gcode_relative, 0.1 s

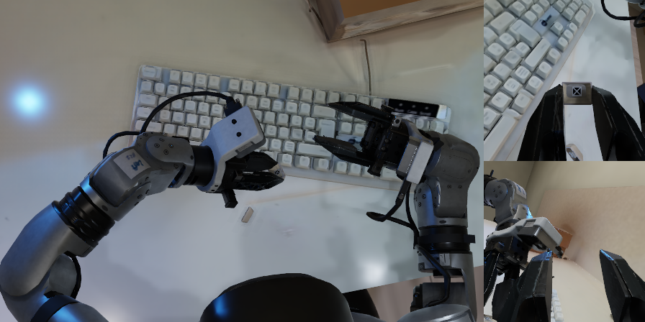R 256 -104 182, 36 86 36, 80 -48 37, 36. L 226 -36 84, -14 -82 -55, -90 -13 42, 21. Camera 107 27 953, 16 -3 -99, -18 -98 0

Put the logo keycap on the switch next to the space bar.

T1 G91 G1 X0.7 Y2.4 Z-0.2 A0.3 B-0.6 C0.2 S34.3
T2 G91 G1 X1.2 Y-0.2 Z2.0 A-0.9 B0.9 C0.3 S10.0
